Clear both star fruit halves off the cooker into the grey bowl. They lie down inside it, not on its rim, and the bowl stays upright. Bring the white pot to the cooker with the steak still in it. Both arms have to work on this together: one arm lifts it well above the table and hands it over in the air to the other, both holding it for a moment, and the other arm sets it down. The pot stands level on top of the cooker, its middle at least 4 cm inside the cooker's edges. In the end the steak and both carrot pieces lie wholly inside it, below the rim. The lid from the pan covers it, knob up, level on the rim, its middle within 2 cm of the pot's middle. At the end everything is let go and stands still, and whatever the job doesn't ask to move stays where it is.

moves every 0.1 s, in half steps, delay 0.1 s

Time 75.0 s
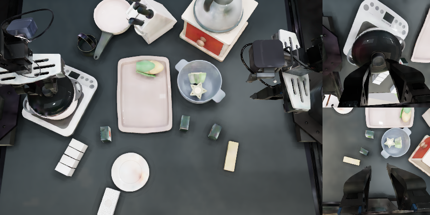C575 R543650295453588497495501600029 L429670302502600502599498515027

L496512497499498506515
L496512497499498506500
L498512500499498506500
L498508498
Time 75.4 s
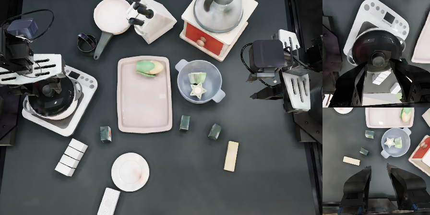C575 R543650295453588497495501600029 L428671302500600502599500515042

L498504498
L498500498
L498498498500500498500
hold
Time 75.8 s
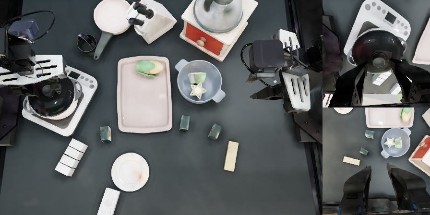C575 R543650295453588497495501600029 L428672302499600502599500516042

hold
hold
hold
hold
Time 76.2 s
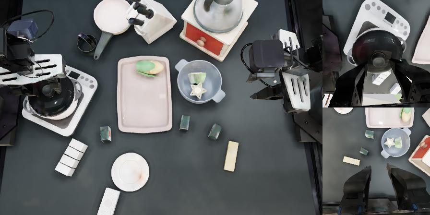C575 R543650295453588497495501600029 L428671302500600502599500516042

hold
hold
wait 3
L500470500
L500440500
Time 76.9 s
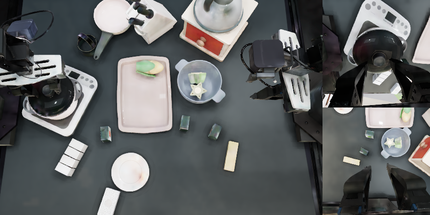C575 R543650295453588497495501600029 L428671301500600502599500516042

L504402501
L506378501
L504394501
L504418501
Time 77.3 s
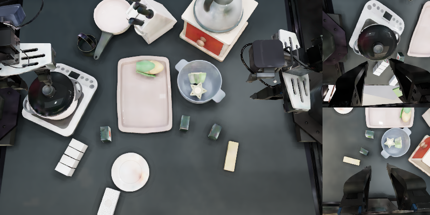C575 R543650295453588497495501600029 L428654301500600502599500516042

L504452501
L506476501
L506488501
L506490501
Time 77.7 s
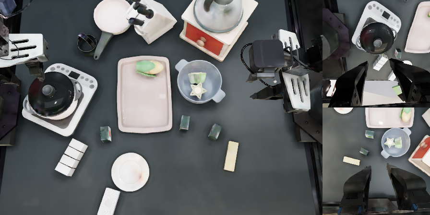C575 R543650295453588497495501600029 L427649301499600501599500516042

L506492501
L504492501
L504494501
hold
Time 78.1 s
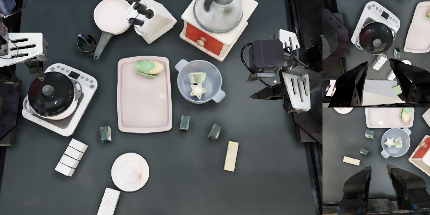C575 R543650295453588497495501600029 L428648301500600502599500516042

hold
hold
hold
hold
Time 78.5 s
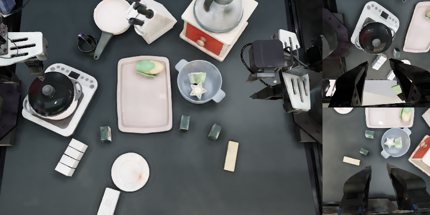C575 R543650295453588497495501600029 L428648301500600502599499516042

hold
hold
hold
hold
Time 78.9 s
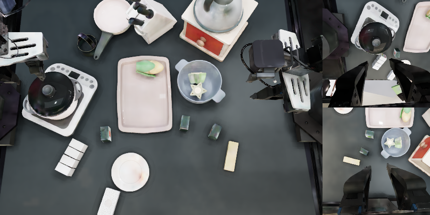C575 R543650295453588497495501600029 L428648301500600502599499516042

hold
hold
hold
hold
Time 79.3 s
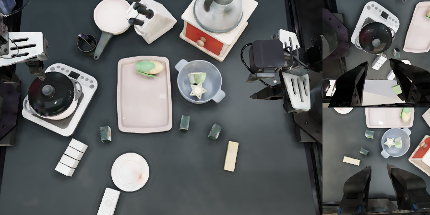C575 R543650295453588497495501600029 L428648301500600502599500516042

hold
hold
hold
hold
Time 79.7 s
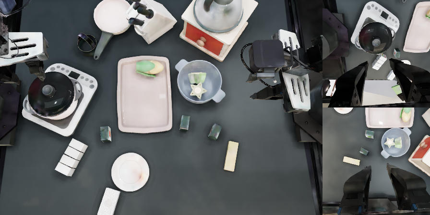C575 R543650295453588497495501600029 L428648301500600502599500516042

done
